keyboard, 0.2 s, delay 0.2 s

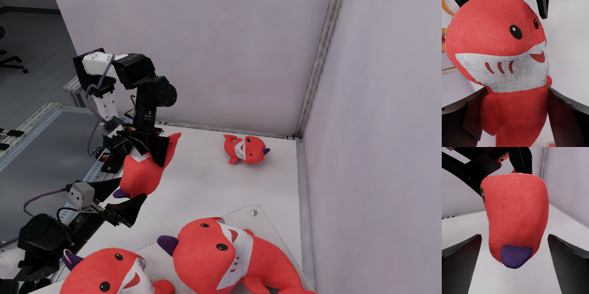R -235 547 412, 55 -26 79, 82 -1 -57, 90. L -191 531 500, -13 72 -68, -61 48 63, 73. Camera 807, 0 69 72, 100 0 0

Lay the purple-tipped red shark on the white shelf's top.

R> d1 w1 L> x40
